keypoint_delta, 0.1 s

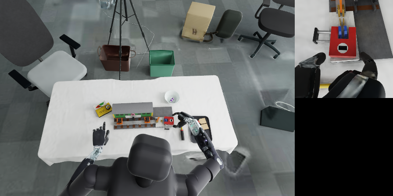R 209 1145 413, -62 79 1, 2 0 100, 69, tips 18 -2 125, 22 92 147, 6 39 86, -11 34 83, -29 33 81. L -252 1035 325, -7 55 83, -16 -83 53, 55, tips -35 -3 127, -37 80 145, -11 34 85, 6 36 82, 22 39 80. Camera 1197, 1 89 46, 100 -2 0

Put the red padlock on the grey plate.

R494504500501500491501500507t500501500 L500500500500496502501504498i500500500r500500500
